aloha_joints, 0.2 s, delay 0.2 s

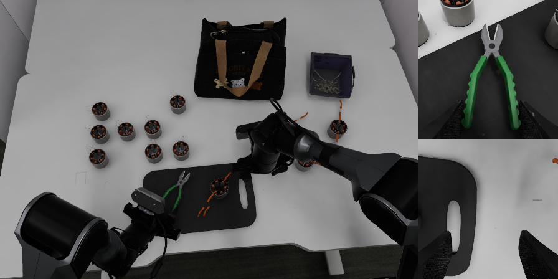R joints 34 115 -77 -2 57 30, 299 -79 68, -2 0 -100, 14 -99 -1, 62. L joints -32 105 -8 0 -53 1, 243 158 29, 62 -39 -68, -54 -84 0, 48. Camera -3 56 897, 44 -2 -90, -7 -100 -1
[-0.553, 1.833, -0.140, 0.005, -0.927, 0.023, 0.47, 0.592, 2.008, -1.340, -0.029, 0.995, 0.516, 0.61]

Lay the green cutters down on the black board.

[-0.548, 1.873, -0.124, 0.009, -0.978, 0.025, 0.46, 0.564, 1.977, -1.331, -0.033, 0.995, 0.435, 0.62]
